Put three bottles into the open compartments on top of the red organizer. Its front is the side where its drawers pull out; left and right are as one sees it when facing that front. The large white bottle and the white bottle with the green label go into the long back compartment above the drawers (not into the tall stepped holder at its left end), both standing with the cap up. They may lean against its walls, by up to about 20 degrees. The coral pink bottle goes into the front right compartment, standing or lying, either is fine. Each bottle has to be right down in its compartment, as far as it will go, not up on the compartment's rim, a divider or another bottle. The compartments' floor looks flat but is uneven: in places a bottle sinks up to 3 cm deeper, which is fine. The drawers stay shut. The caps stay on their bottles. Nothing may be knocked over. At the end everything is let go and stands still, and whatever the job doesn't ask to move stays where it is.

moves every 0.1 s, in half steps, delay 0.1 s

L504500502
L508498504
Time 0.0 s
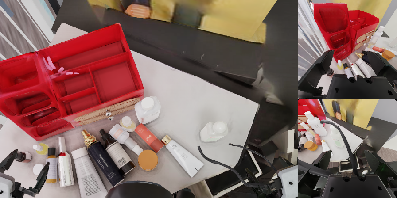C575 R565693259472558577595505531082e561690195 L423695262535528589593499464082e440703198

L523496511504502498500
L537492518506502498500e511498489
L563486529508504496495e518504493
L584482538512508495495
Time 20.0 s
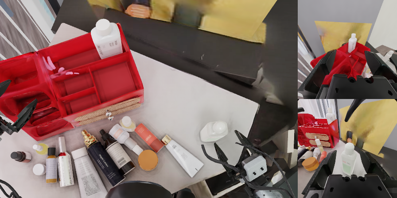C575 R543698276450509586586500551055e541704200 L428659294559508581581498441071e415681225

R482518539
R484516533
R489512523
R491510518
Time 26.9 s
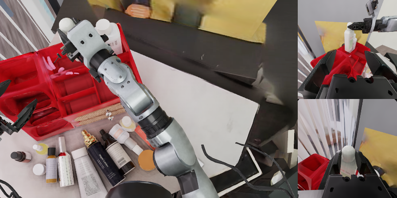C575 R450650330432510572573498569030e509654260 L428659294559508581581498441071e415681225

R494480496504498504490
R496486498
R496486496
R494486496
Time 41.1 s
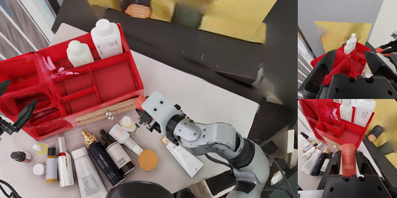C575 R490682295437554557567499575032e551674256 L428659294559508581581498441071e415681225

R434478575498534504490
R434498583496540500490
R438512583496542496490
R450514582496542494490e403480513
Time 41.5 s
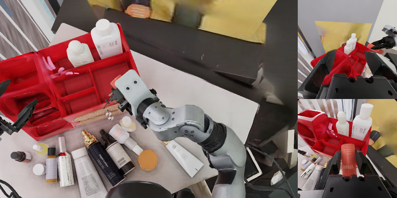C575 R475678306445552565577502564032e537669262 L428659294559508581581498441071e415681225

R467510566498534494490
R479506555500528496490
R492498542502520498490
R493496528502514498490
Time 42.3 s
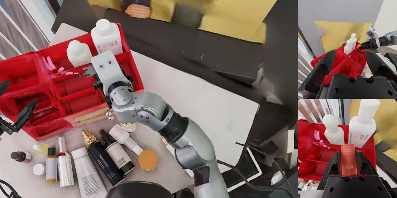C575 R467682318462557573589501545032e520665263 L428659294559508581581498441071e415681225

R500486504
R500486504
R500486504
R500486504
R500486504
R502490504
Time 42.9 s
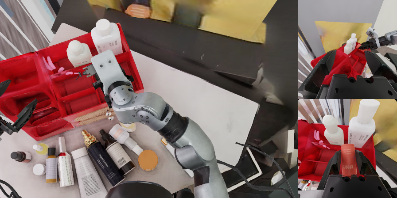C575 R467682318462557573589501545032e520665263 L428659294559508581581498441071e415681225

R502492502
R500494500
R500496500
R500496500
R500496500
R500496500
R500496500
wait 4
R500502502
R500506502
R502520502
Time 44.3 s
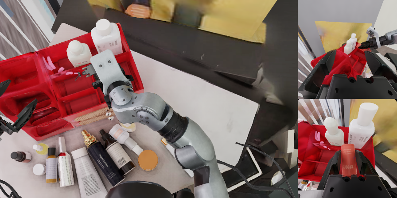C575 R467681318462556574589501545032e520665263 L428659294558508581581498441071e415681225

R502534504498502498490
R500548504494500496490
R500554504492500496490
R502562506488500493490
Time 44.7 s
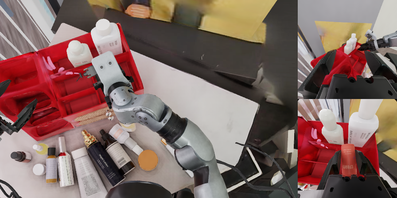C575 R467686319463557573589501545032e520666263 L428659294558508581581498441071e415681225

R500560506486500491490
R500554506486502491490
R502548506488502491490
R502542504490502493490
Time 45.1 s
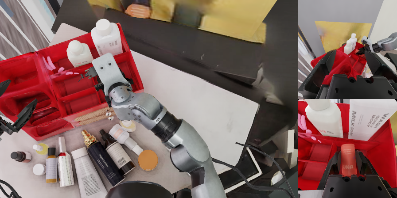C575 R466696320465564568589501545032e517667262 L428659294558508581581498441071e415681225

R502536504492500494490
R502528502494500496490
R504522502
R502514500
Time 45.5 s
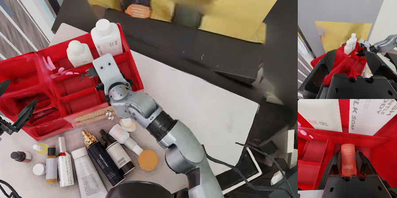C575 R467701320467568565589501545032e515666262 L428659294558508581581498441071e415681225

R500508500
R500508498
R502508500
R500506498
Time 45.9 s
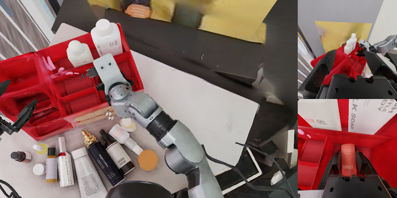C575 R467702320467568565590501544032e515667262 L428659294558508581581498441071e415681225

R500506498
R500506498
R500506498
R500506498
R500506498
R500506498
R500506498
R500504498
hold
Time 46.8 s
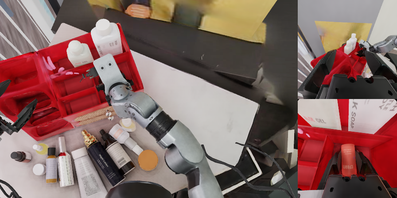C575 R467702320467568565590501545032e515667262 L428659294558508581581498441071e415681225

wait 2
R498502500498500498514
R498502500498500498512
R502502500498500498509
R504502500
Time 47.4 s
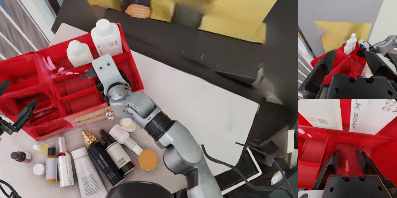C575 R466702320467569565589500545042e514666262 L428659294558508581581498441071e415681225

R504502500
R504502500
R506498500500502500500
R506492498
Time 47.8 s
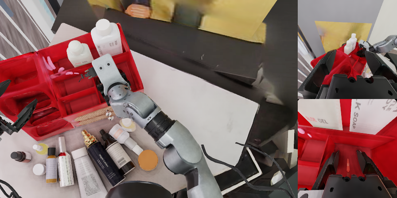C575 R466702320467569565589501545043e514666262 L428659294558508581581498441071e415681225

R504476494504500502500
R507464490
R511444481506498504500
R516430471508496506500
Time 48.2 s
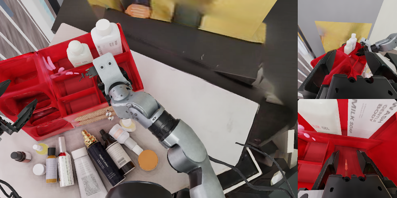C575 R468697320467566568590499544043e517667262 L428659294558508581581498441071e415681225

R526422459512492509508
R535424452511488511508
R534436454512488509509
R528446457510488508506
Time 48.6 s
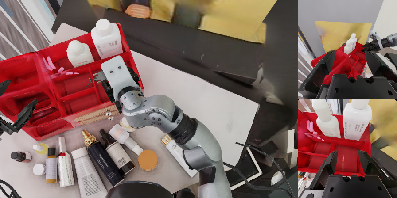C575 R474685315463559572589499546051e526669263 L428659294558508581581498441071e415681225

R518464469506490506500
R513476481502492504500e504514496
R507490488e494512498
R508496496
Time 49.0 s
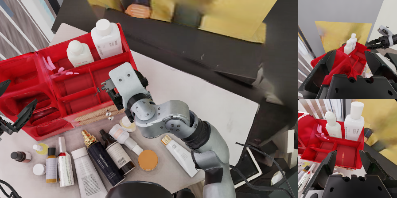C575 R476678309457555572586500551055e530671263 L428659294558508581581498441071e415681225

R508500502
R504502502
R504504502
R504504500
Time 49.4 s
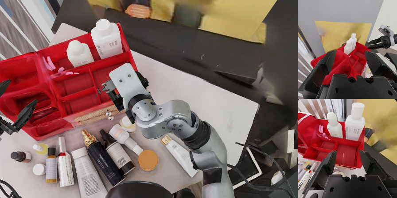C575 R477678309457555571585500552055e529671263 L428659294558508581581498441071e415681225

R504504500
R504502500
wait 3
R502502500
R502504500
R502504500
hold
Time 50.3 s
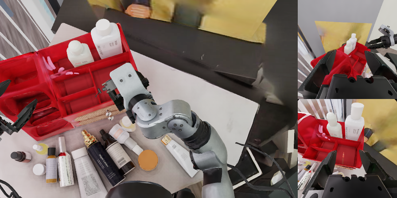C575 R477678309457555572586500552055e529671263 L428659294558508581581498441071e415681225

hold
hold
hold
hold
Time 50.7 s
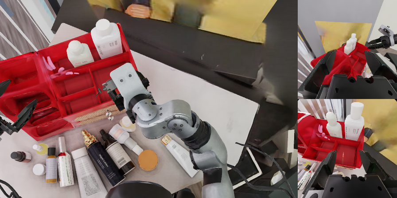C575 R477678309457555572586500552055e529672263 L428659294558508581581498441071e415681225

hold
hold
hold
hold
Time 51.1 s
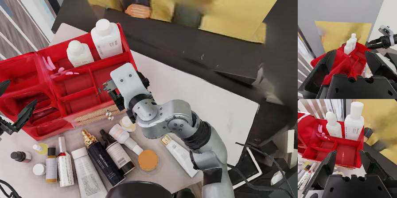C575 R477678309457555572586500551055e529672263 L428659294558508581581498441071e415681225

hold
hold
hold
hold
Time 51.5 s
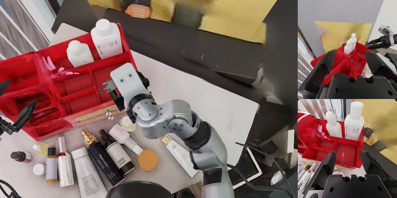C575 R477678309457555571586500551055e529672263 L428659294558508581581498441071e415681225

done
